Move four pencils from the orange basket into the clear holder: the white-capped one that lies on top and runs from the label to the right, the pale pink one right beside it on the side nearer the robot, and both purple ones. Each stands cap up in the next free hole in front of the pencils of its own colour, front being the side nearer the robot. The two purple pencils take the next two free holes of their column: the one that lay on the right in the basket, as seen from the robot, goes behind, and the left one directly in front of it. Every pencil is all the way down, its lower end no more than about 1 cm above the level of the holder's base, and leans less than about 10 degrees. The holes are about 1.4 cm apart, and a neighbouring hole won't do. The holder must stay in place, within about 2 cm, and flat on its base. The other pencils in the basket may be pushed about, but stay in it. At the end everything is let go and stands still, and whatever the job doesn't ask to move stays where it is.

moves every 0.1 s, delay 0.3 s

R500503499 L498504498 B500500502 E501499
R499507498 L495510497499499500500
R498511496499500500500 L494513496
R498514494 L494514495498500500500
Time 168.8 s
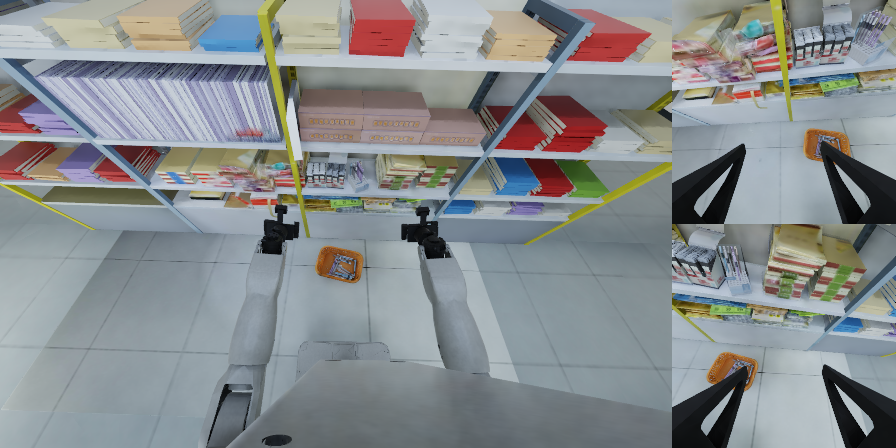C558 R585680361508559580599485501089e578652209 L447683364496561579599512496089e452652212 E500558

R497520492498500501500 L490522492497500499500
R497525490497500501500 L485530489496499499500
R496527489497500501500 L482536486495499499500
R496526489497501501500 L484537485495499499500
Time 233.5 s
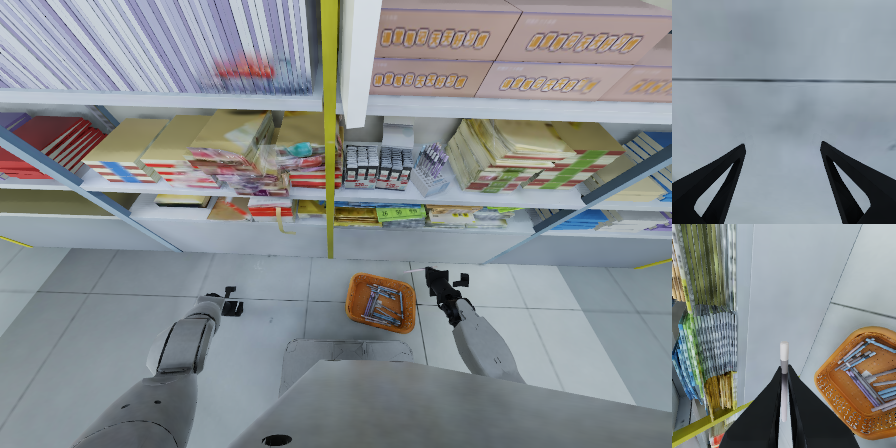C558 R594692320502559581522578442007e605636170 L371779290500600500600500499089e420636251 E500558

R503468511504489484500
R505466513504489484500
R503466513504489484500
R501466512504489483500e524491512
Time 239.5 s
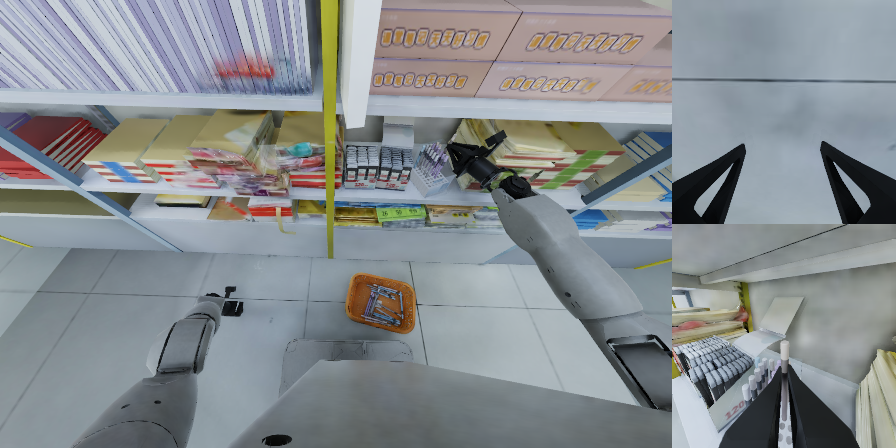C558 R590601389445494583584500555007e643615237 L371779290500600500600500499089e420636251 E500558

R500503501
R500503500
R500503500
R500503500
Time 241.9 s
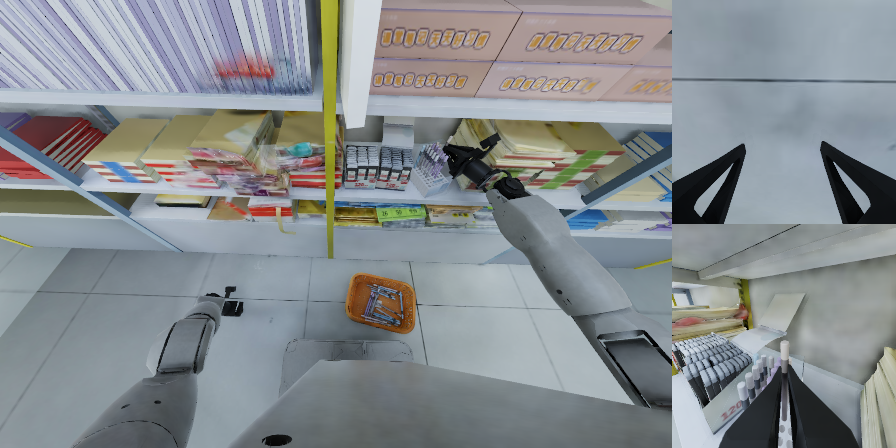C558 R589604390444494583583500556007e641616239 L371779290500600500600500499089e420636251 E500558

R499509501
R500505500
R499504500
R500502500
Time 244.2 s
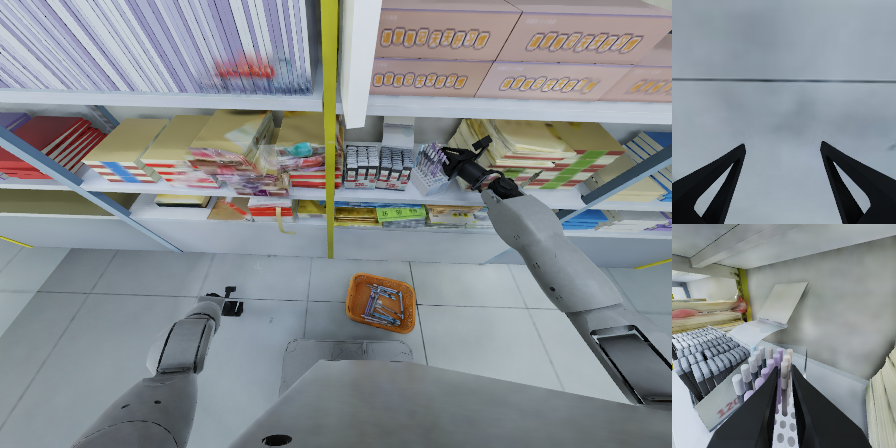C558 R587608392444498583583500556015e640617240 L371779290500600500600500499089e420636251 E500558

R501503499
R500503499
R501503500
R501504500
R500503499
R500502499
R500503499
R500503499
R501503499
R501504499
R501504500
R501503500
R500503499
R500502499
R500503499
R503496496
R505489493
R508480487501504500500
R512473485502509500500
R507484475501512500500
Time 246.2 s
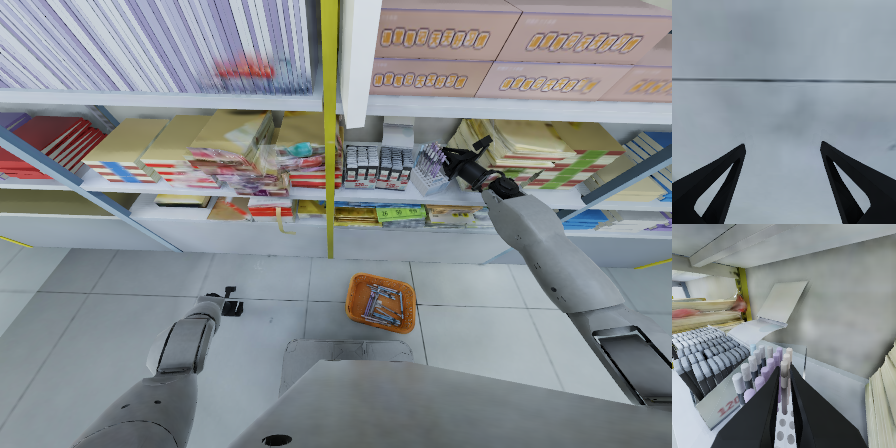C558 R588608391444499583583500556013e641616239 L371779290500600500600500499089e420636251 E500558

R500499479499508500500
R497508473498509500500
R501510468497514500500
R497510460497513499500
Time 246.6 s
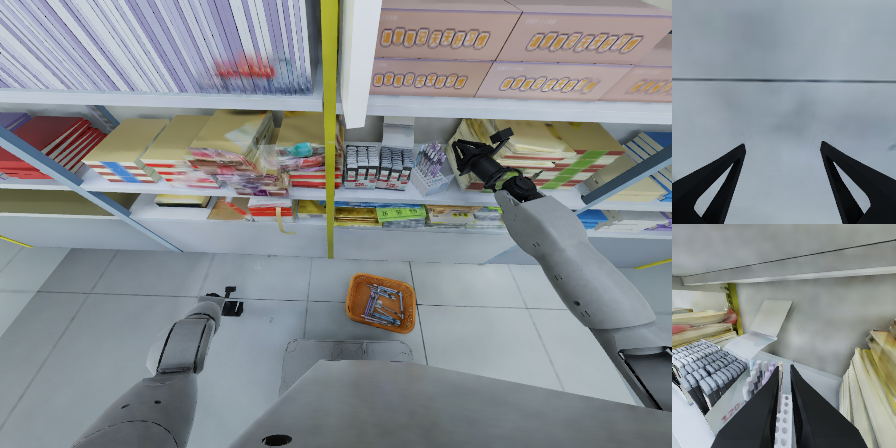C558 R592597385456496590590498544013e645615232 L371779290500600500600500498089e420636251 E500558

R494512465497510499500e497511468
R495514467496508499500e494512470
R495514466496509500500
R493516463496508500500
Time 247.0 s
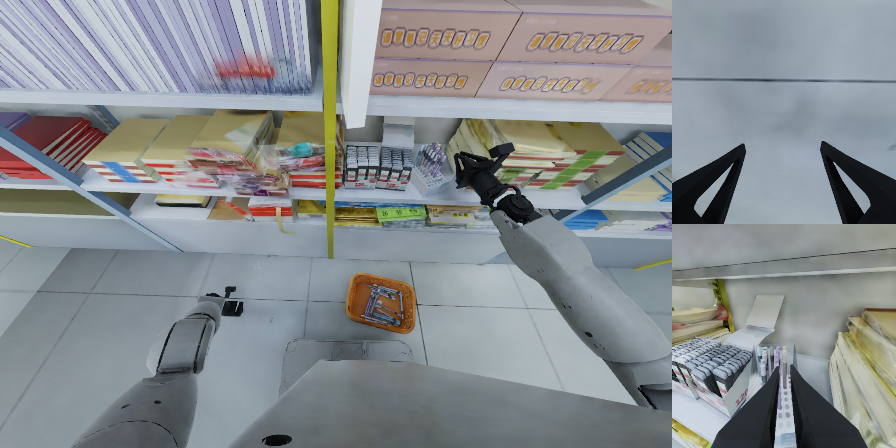C558 R592599373473499596596499527013e646616221 L371779290500600500600500499089e420636251 E500558

R493514474497504500500
R495518478497504500500
R499519476498507499500
R496525470497508500500
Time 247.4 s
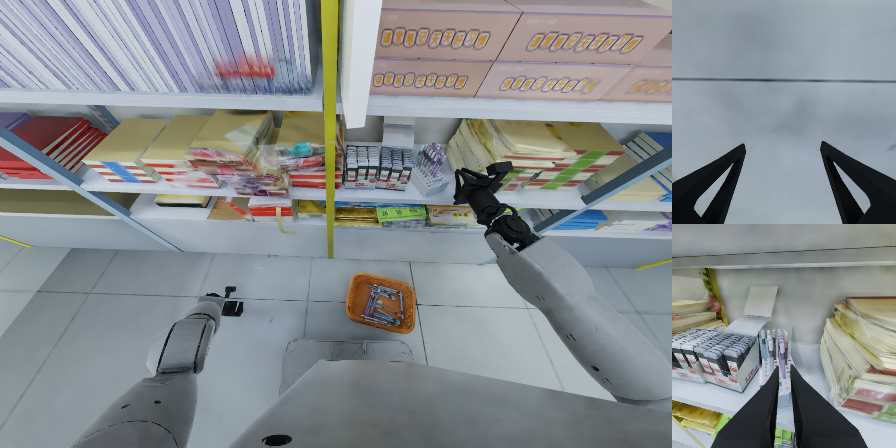C558 R590604361484504599599499516013e644619210 L371779290500600500600500499089e420636251 E500558

R494521478497504501500
R494524483497503501500
R496526483497504501500
R496530480497505501500e485512477
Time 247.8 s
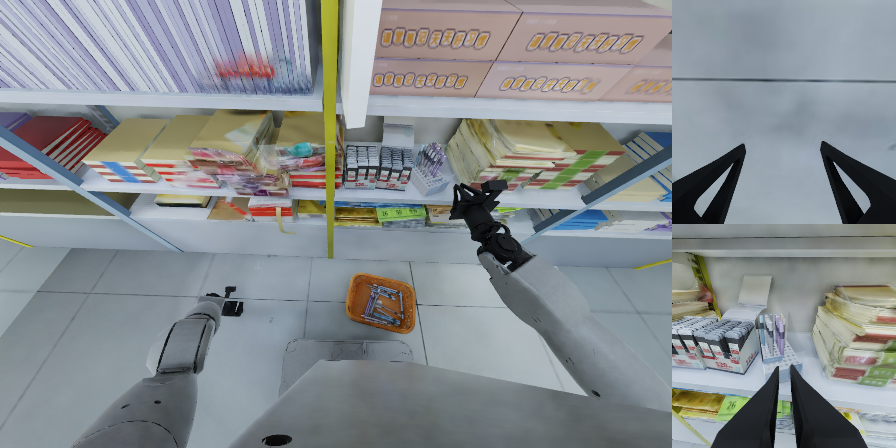C558 R590611352494508600600499506013e642620202 L371779290500600500600500499089e420636251 E500558

R495526484497503501500e486511482
R493528488496502503511
R494531490496502504511
R495534490495503504506
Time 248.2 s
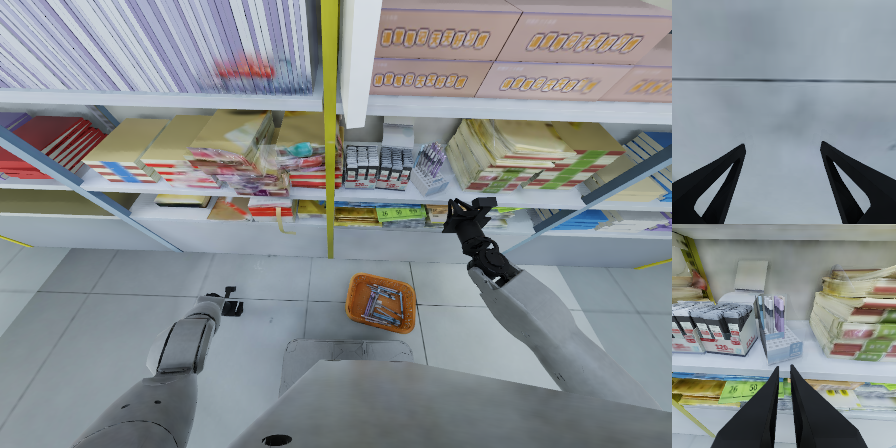C558 R589620346499511599600499501013e638623195 L371779290500600500600500499089e420636251 E500558

R497527492496502503500
R494529493495501504500
R495532495494502505500
R494538495493502505500
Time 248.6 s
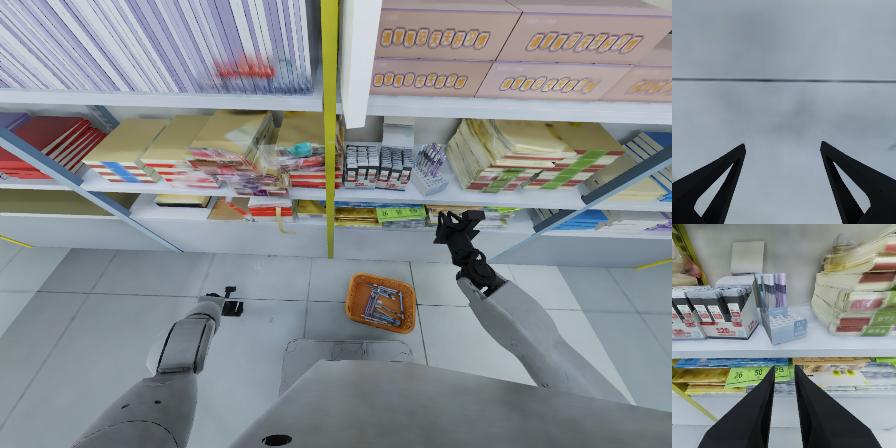C558 R586629342501515599600504498023e634626191 L371779290500600500600500499089e420636251 E500558

R493527496496501504500
R495526497496501504500e484511494
R495531496495502505500e482512493
R493539494493502506500
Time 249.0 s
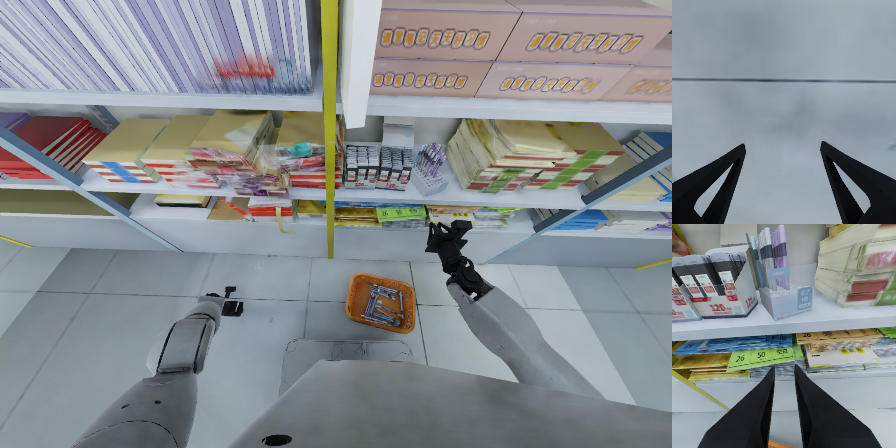C558 R583643340501524597600509496023e629629189 L371779290500600500600500499089e420636251 E500558

R493529494495501504500
R495527495495501504500
R494532496494502505500
R493538495494502506500
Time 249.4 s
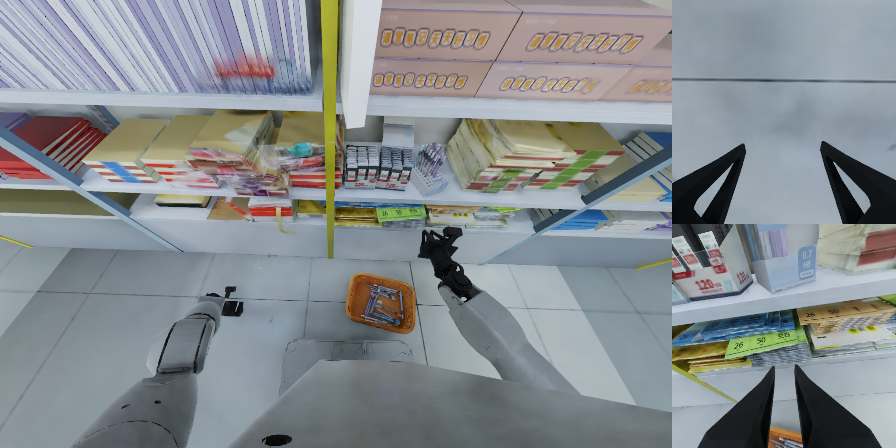C558 R582652339502529596599514494023e624632187 L371779290500600500600500499089e420636251 E500558

R493528496496501504500
R494525496496502504500e484510496
R494531496495503504500e480511496
R491537495493503506500
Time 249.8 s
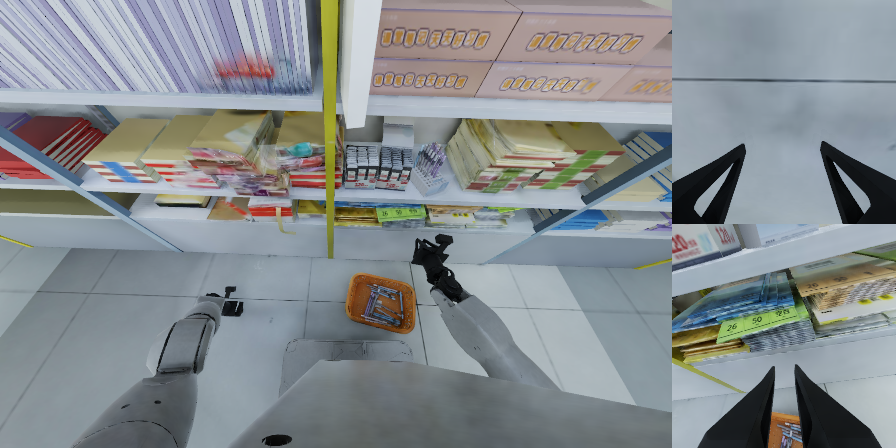C558 R579666336501538593598520490023e619635186 L371779290500600500600500499089e420636251 E500558

R493528496495501504500
R493525497496501504500
R493531497495502504500
R493536497494503505500
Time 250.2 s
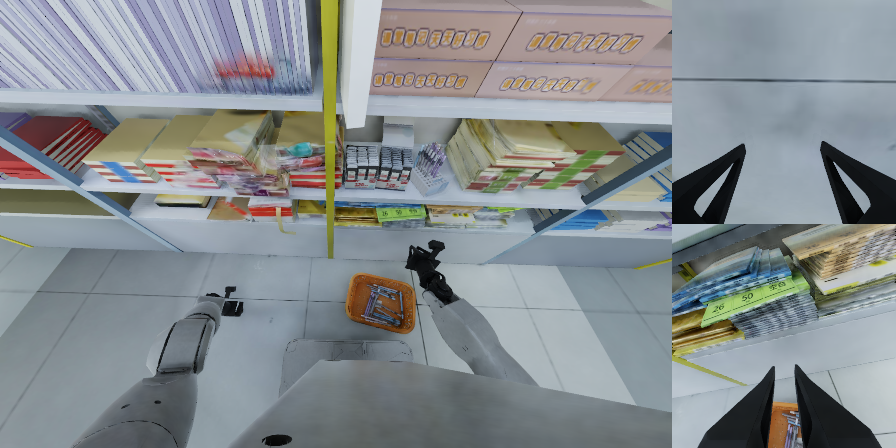C558 R577678334502544590596525486023e613638185 L371779290500600500600500499089e420636251 E500558

R493525497495502504500
R492524495495502503500
R492529494493502503500
R491536493491502503500
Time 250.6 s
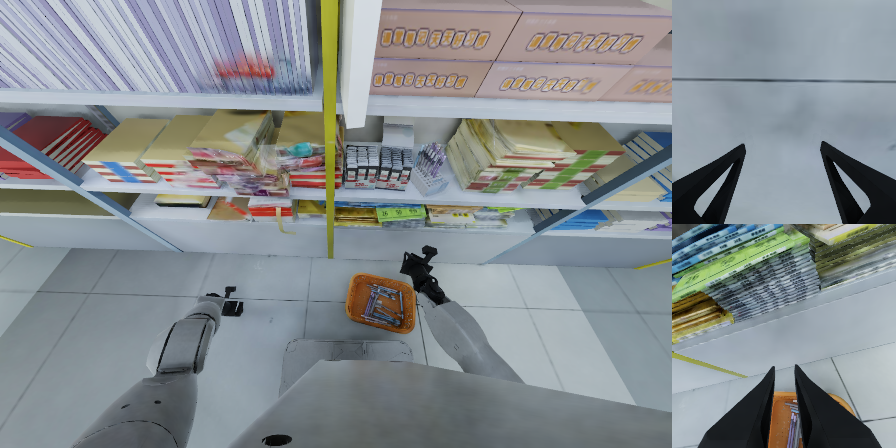C558 R575690332502551586594528482023e609640185 L371779290500600500600500499089e420636251 E500558

R492526495494501502500e483508500
R491524494494501502486e483507500
R491529491491502502486
R490534488489501501494
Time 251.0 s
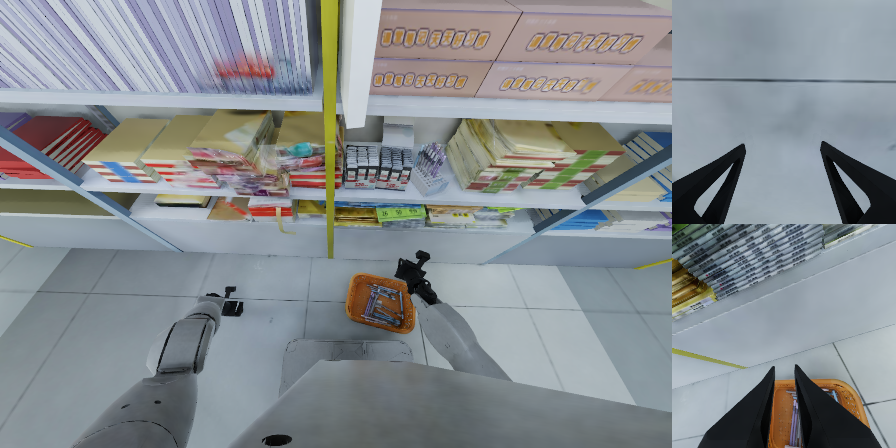C558 R572701330501559581593530477023e604642185 L371779290500600500600500499089e420636251 E500558

R493524493493501501500
R491522492493500501500
R490528489490500500500
R488534487487500500500
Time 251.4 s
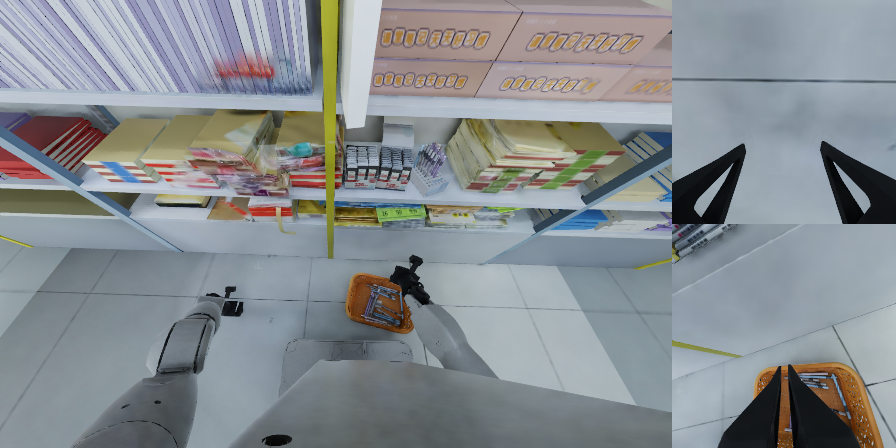C558 R569711326501568574592528472008e599644186 L371779290500600500600500499089e420636251 E500558

R491521492492501501500
R491519494493501501500
R491527490490500500500
R489534487488500500500
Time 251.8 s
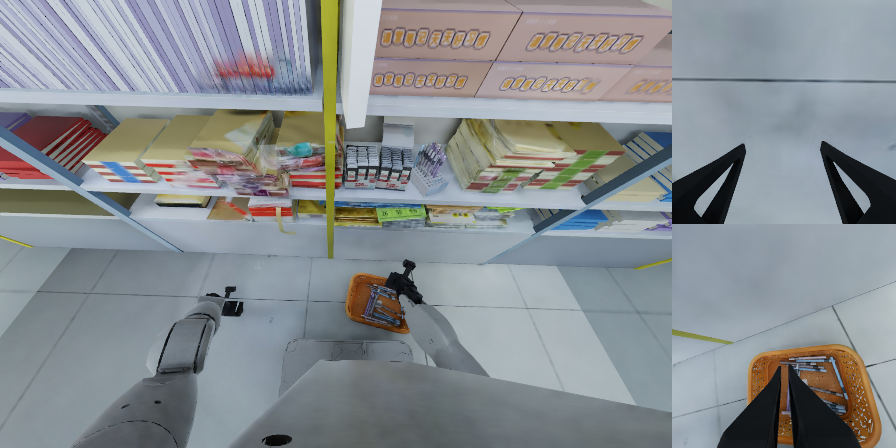C558 R565722321501577563592524468008e595645188 L371779290500600500600500499089e420636251 E500558

R490521493493500501500e484506504
R490520493493500501500e483506505
R490527489490501501500
R489533487488501500500
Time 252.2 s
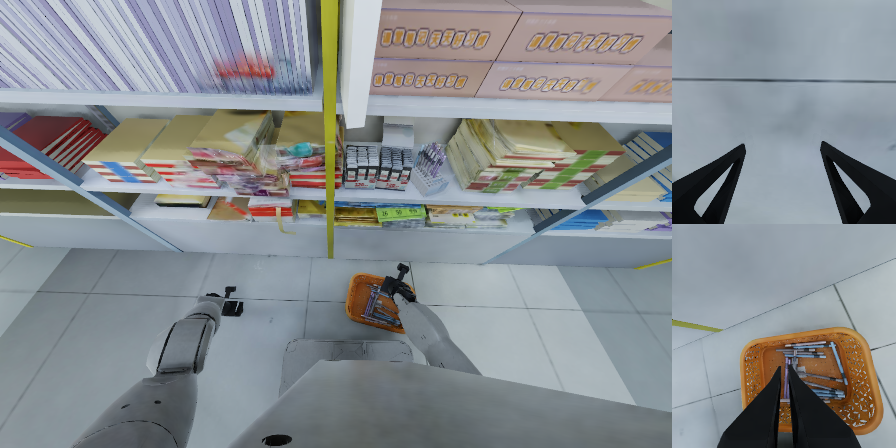C558 R562732316501585553592520465008e591647191 L371779290500600500600500499089e420636251 E500558

R492520493492500500500
R492519495492500501500
R490527492490500501500
R491533490488501500500
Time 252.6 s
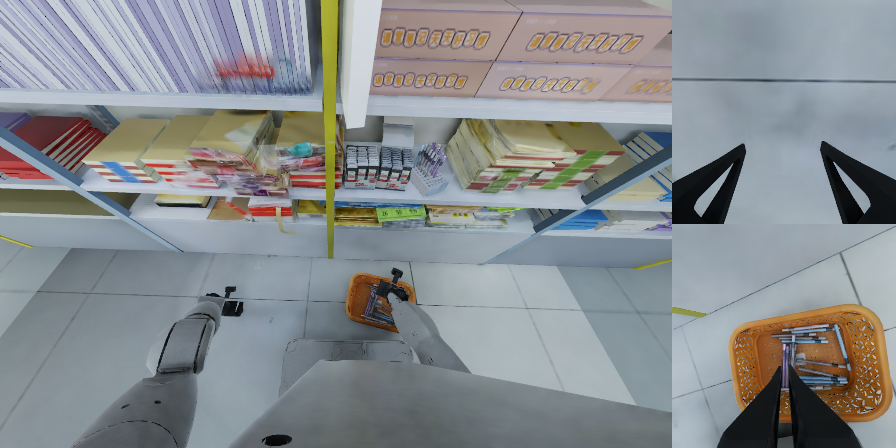C558 R559742311501591541591516462008e585649194 L371779290500600500600500499089e420636251 E500558

R490534493487501500500
R492535497486500501500
R495526502489500501500
R497522506492500500500e485503528
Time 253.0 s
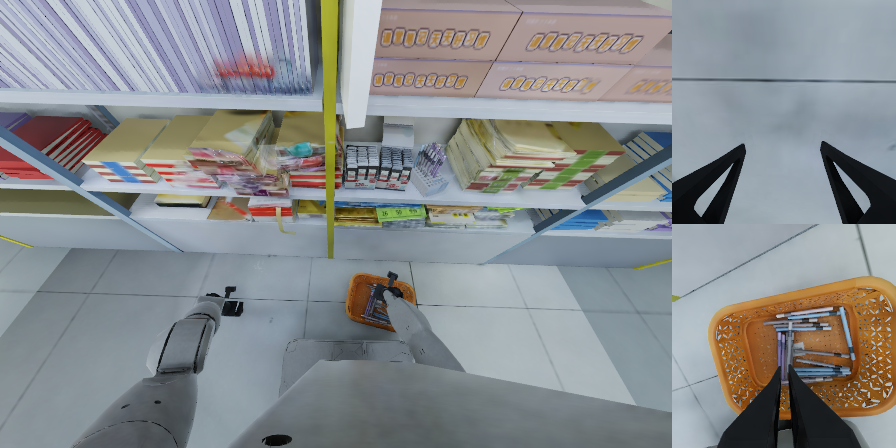C558 R557753307501596527591510460008e580650200 L371779290500600500600500499089e420636251 E500558

R498522504494500500500
R497522502495500500500
R498517503496500500500
R500513503497500500500
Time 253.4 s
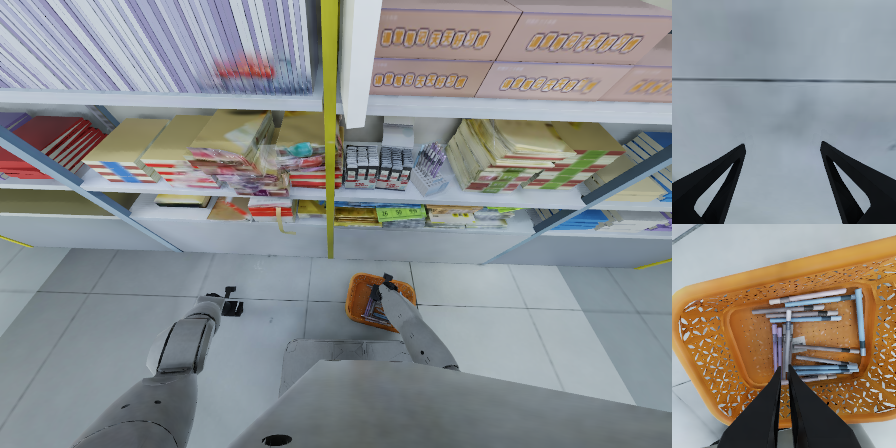C558 R555764306500599512591505459008e575651210 L371779290500600500600500499089e420636251 E500558

R498510504
R497508503
R498509501
R499509502
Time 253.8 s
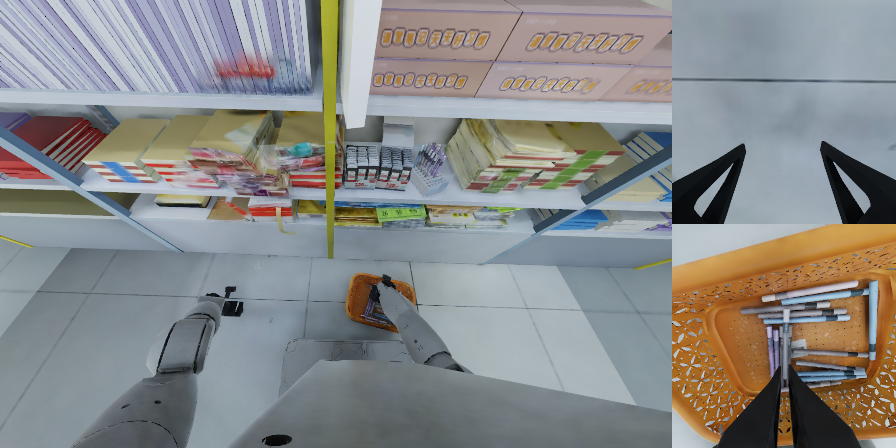C558 R556771306500600507591502458008e572651217 L371779290500600500600500499089e420636251 E500558

R499508502
R499507504
R498505503
R498503503
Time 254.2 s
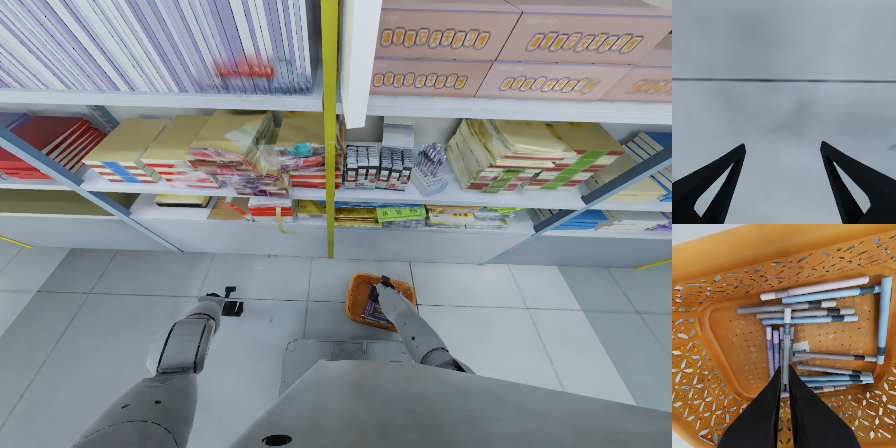C558 R555774305500600506591502459008e571651220 L371779290500600500600500499089e420636251 E500558

R498501502
R499501502
R499501502
R499500502
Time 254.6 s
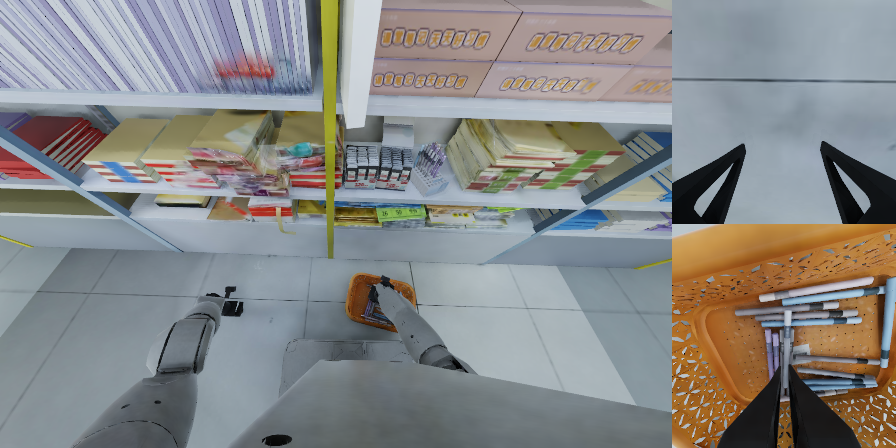C558 R555776306500600506591502458008e571651222 L371779290500600500600500499089e420636251 E500558

R499500502
R499501502
R499501501
R499500502
R499501502
hold
R499500502
R499500502
R495505502
R491510501
R492507502
R492506504
R495508503
R496508504
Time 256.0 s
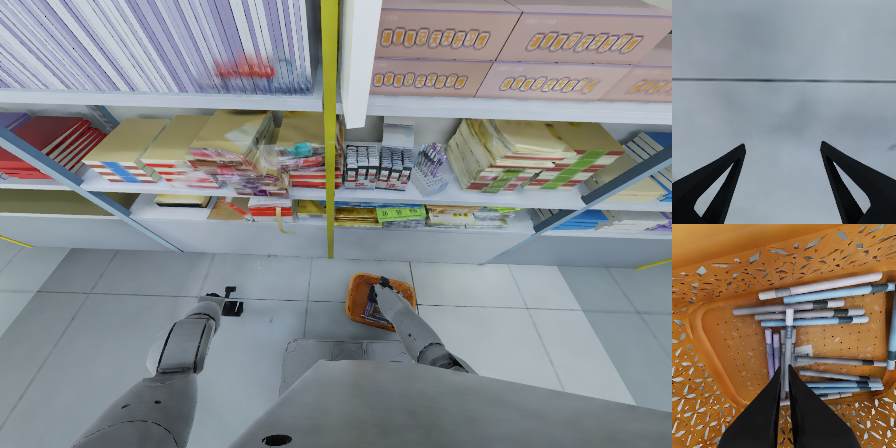C558 R554778305500600506591502458008e570651223 L371779290500600500600500499089e420636251 E500558

R495506503
R496506503
R498507502
R500508502
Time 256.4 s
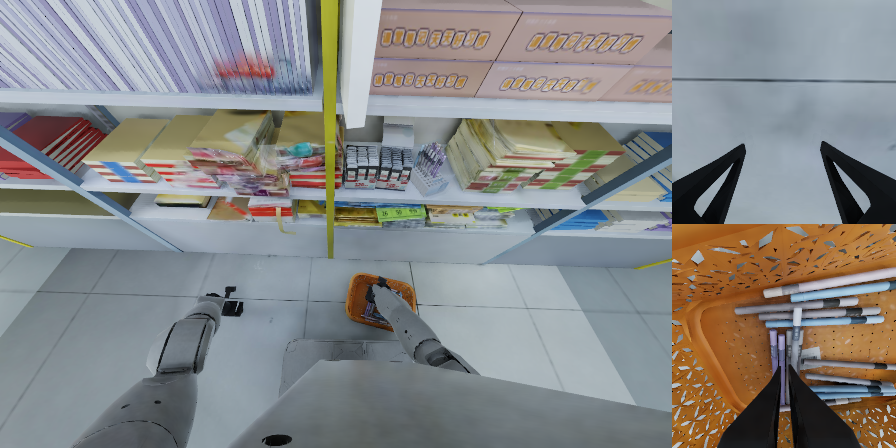C558 R552781306500600506591502458008e568650226 L371779290500600500600500499089e420636251 E500558

R499506503
R499503503
R498501504
R498501503
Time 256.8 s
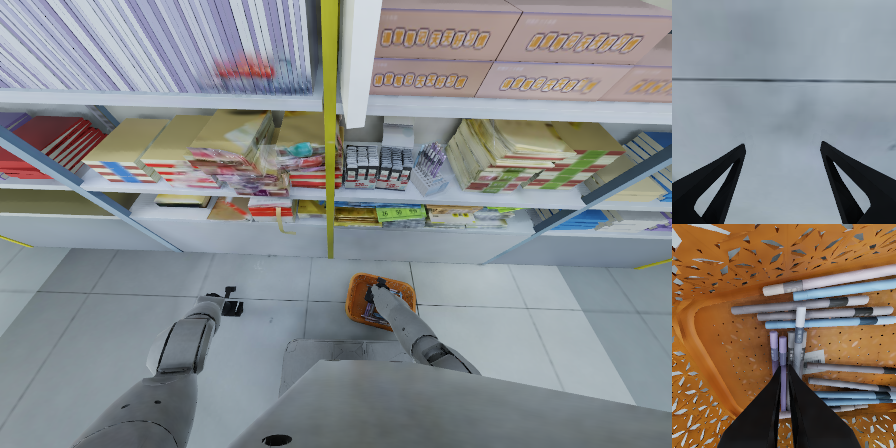C558 R552783305500600506591502458008e566650229 L371779290500600500600500499089e420636251 E500558

R498501502
R498500502
R498501502
hold
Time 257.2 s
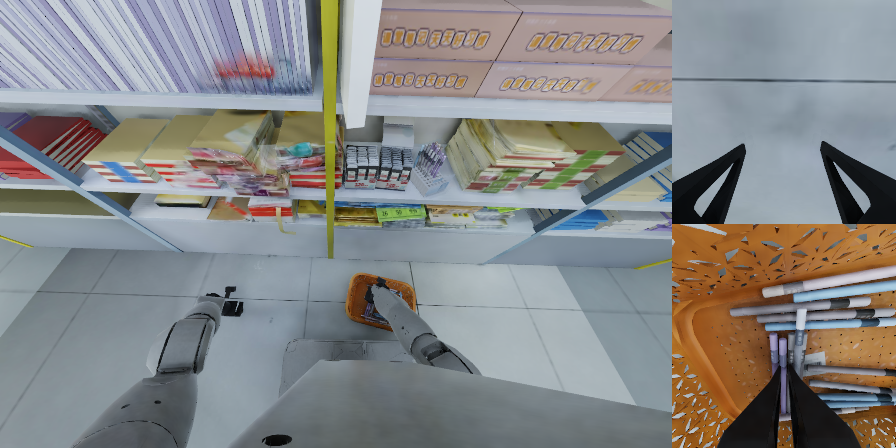C558 R552784306500600506591502458008e566649230 L371779290500600500600500499089e420636251 E500558

hold
hold
hold
hold
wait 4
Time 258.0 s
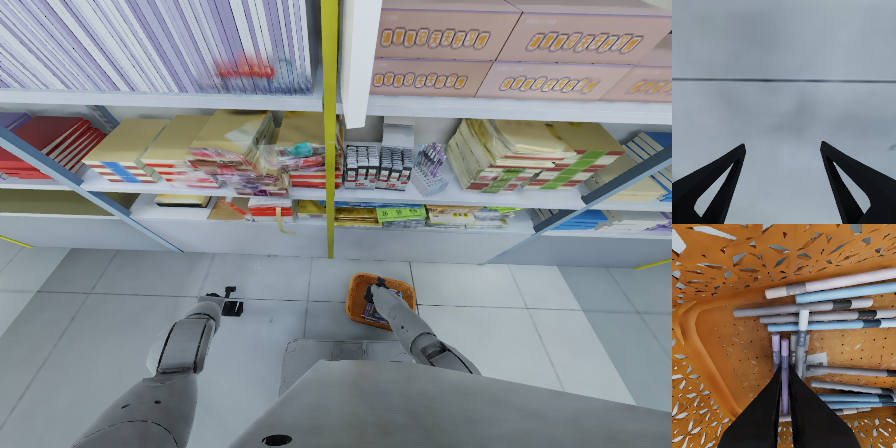C558 R552784306500600506591503458008e566649231 L371779290500600500600500499089e420636251 E500558

R500503500
R500505501
R499506501
R499505502
R499505502
R499505502
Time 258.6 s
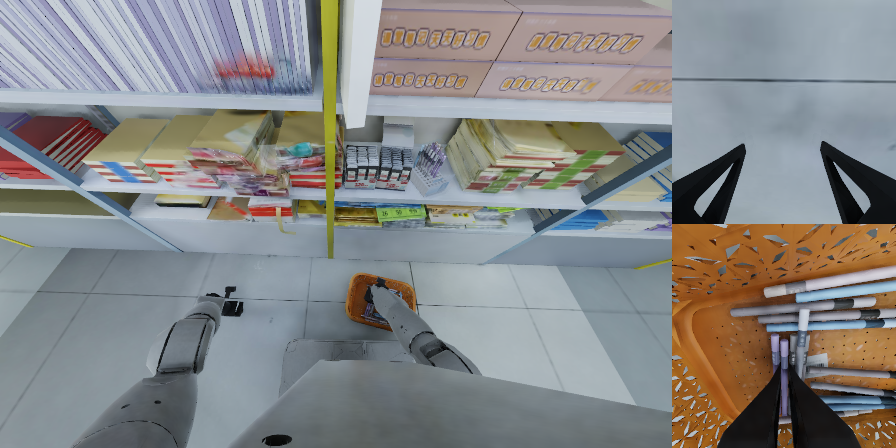C558 R552785306500600506591503458008e565649232 L371779290500600500600500499089e420636251 E500558

R498505501
R498506499
R499504500
hold
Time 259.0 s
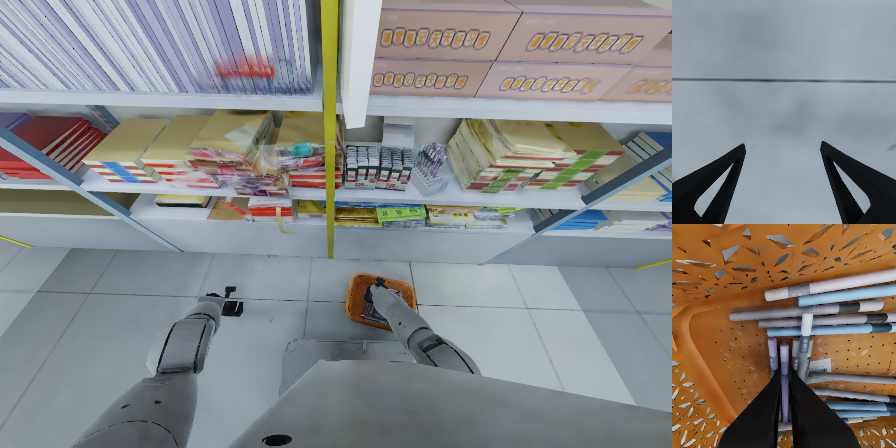C558 R551786307500600507591503458008e564648235 L371779290500600500600500499089e420636251 E500558

hold
R501502499
R501502499
hold
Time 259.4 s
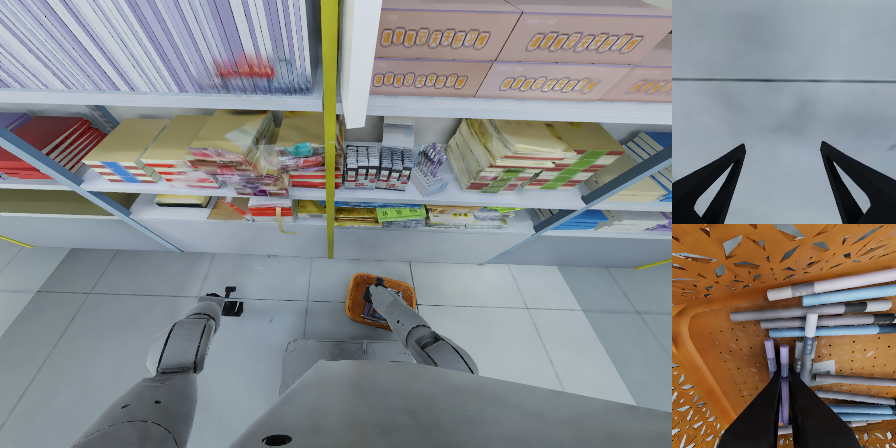C558 R551787307500600507591503458009e563648236 L371779290500600500600500499089e420636251 E500558

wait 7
R500501499500500500495
R500501499500500500495
R500501501500500500495
R500501500500500500495
R500501501500500500495
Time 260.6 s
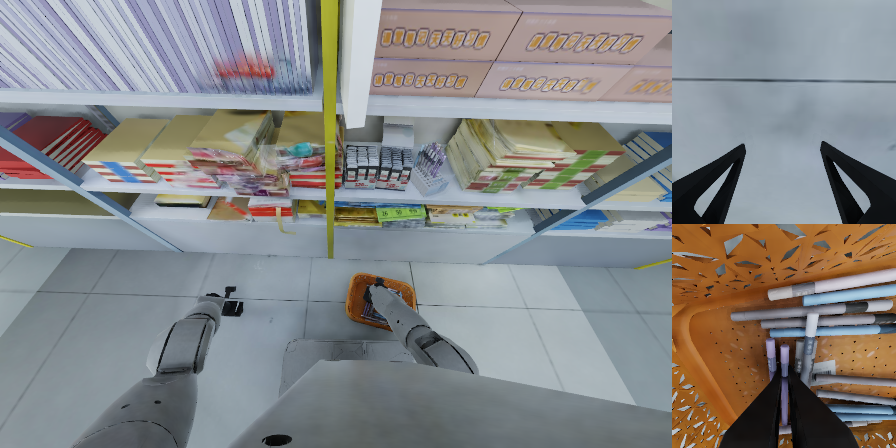C558 R551787307500600507591503458007e563648236 L371779290500600500600500499089e420636251 E500558

R501496502500500500506
R502491505
R500481504
R502474501
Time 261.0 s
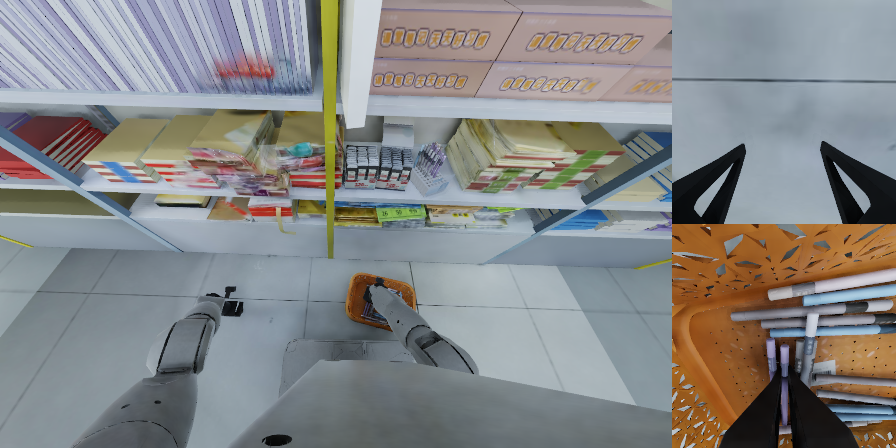C558 R551787307500600507591503458007e563648236 L371779290500600500600500499089e420636251 E500558

R502466498
R501461494
R500466494
R499474496
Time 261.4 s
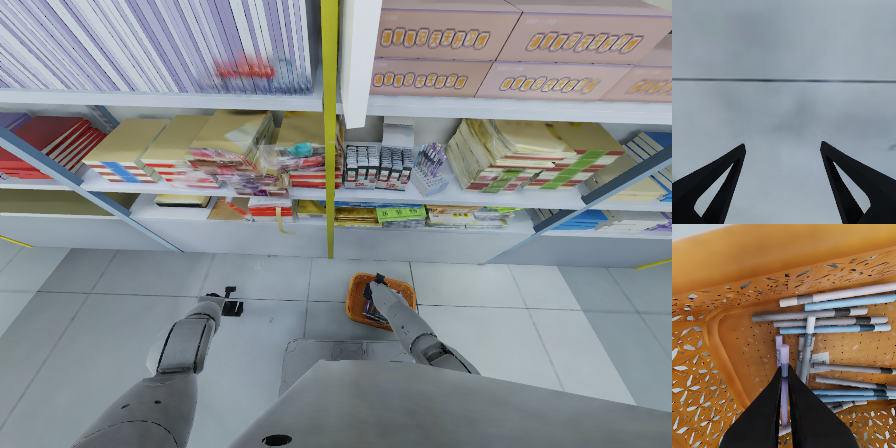C558 R550777309500600507591502459007e566650228 L371779290500600500600500499089e420636251 E500558

R500488497
R501497499
hold
hold
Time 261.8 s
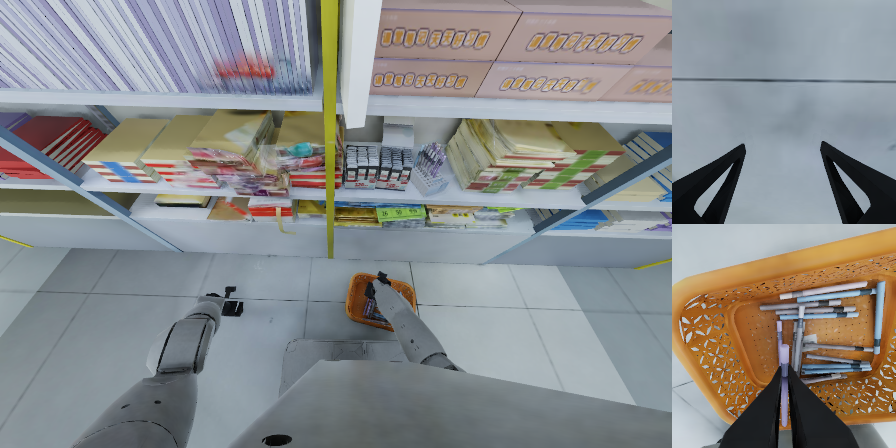C558 R550765308500600507591502459007e569651216 L371779290500600500600500499089e420636251 E500558

hold
hold
hold
hold
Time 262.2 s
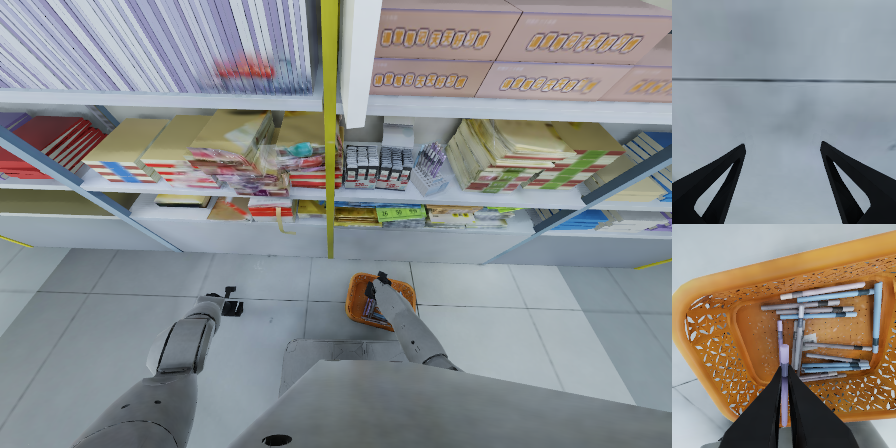C558 R550765308500600507591503459007e569651215 L371779290500600500600500499089e420636251 E500558

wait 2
R503494502503499500500
R507487504506499500500
R514476507511499499500
R519467509515498499500
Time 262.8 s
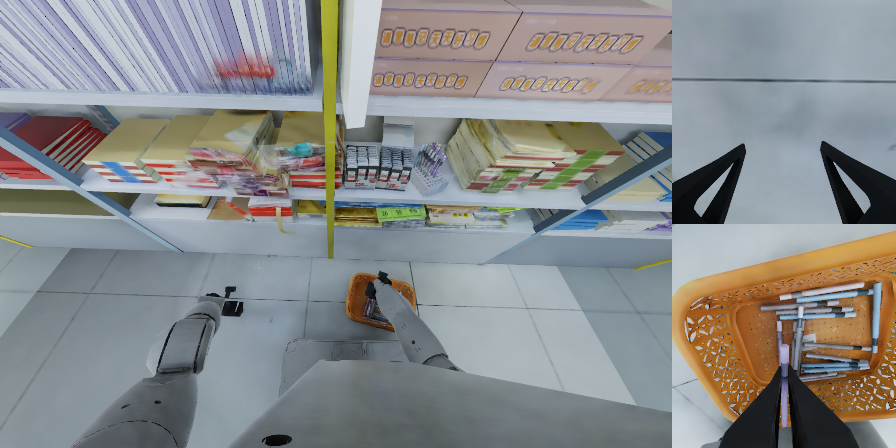C558 R550764308500600507591503459007e570651214 L371779290500600500600500499089e420636251 E500558

R522460510517498499500
R525458510518498498500
R523456511519498498500
R523456512519498498500
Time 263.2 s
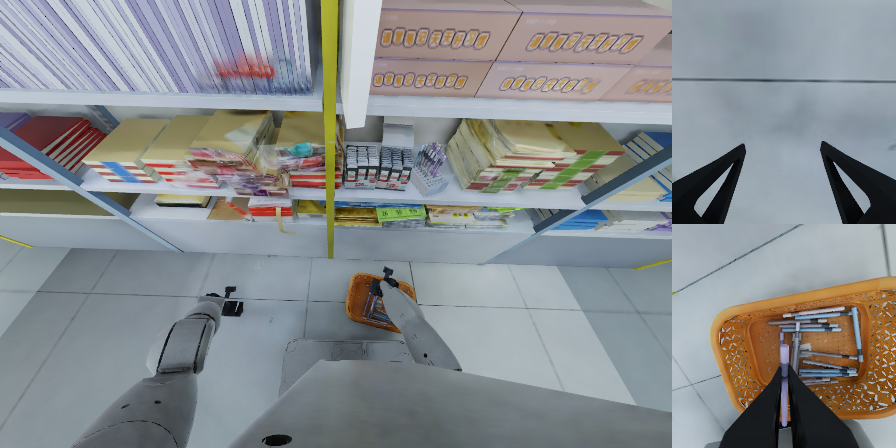C558 R555752313499597524592510462007e577651205 L371779290500600500600500499089e420636251 E500558

R524455512519498498500
R524455513519498498500
R525454513519498498500
R524452513518498498500e520491479
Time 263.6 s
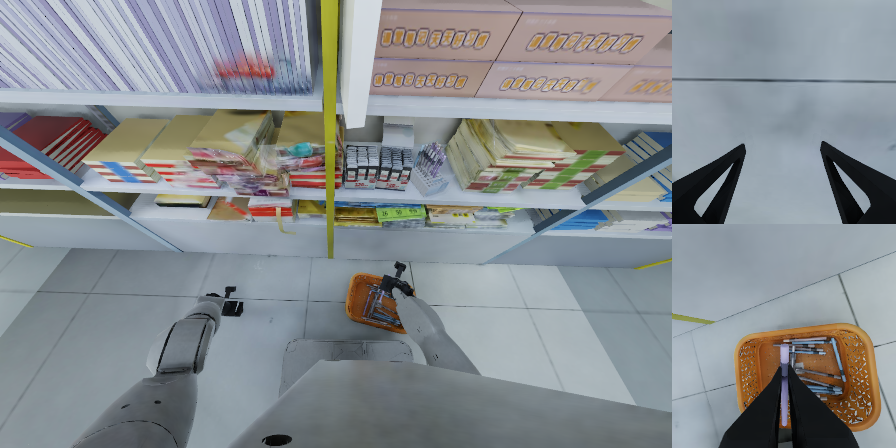C558 R563733318500587549593518468007e590648194 L371779290500600500600500499089e420636251 E500558

R523449512516497497500e518491482
R520448511514497496500
R515447510511496496500
R517445510509496495500
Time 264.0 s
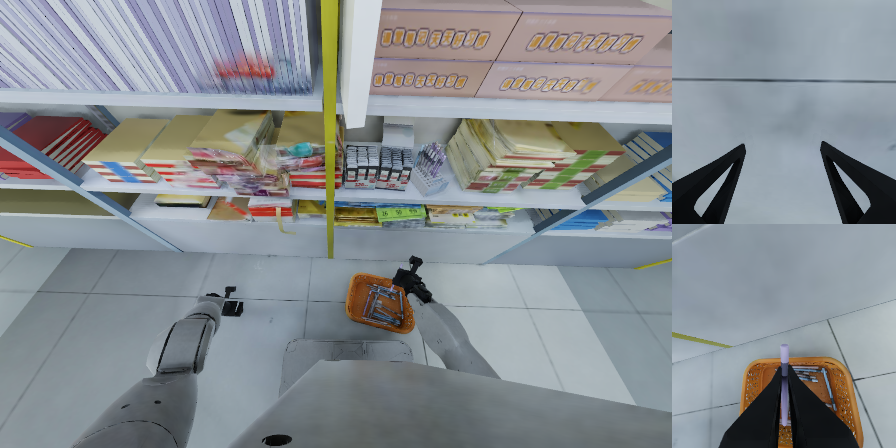C558 R574713325501571570594523476007e600643186 L371779290500600500600500499089e420636251 E500558

R520443511508496494500
R518444511507496494500
R517445510506496494500e517493499
R516445510506497494500e515494500
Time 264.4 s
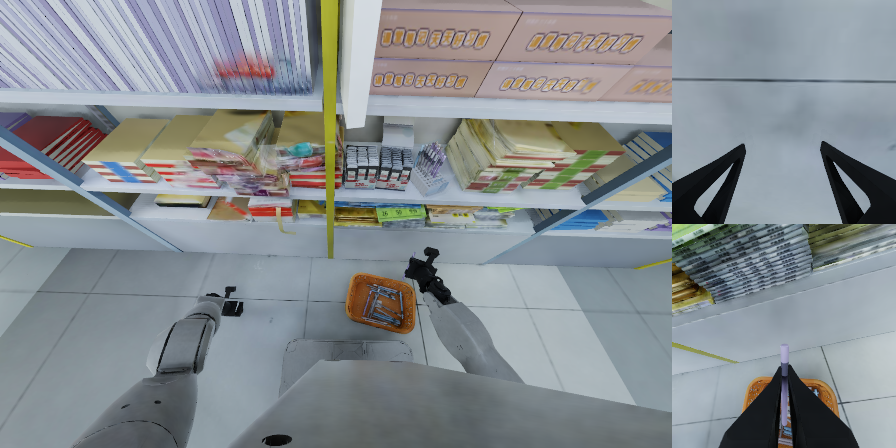C558 R580690329501560580596521484007e608639182 L371779290500600500600500499089e420636251 E500558

R515445510507497495500
R513445509506496495500
R517445510506497494500
R517443511507497493500
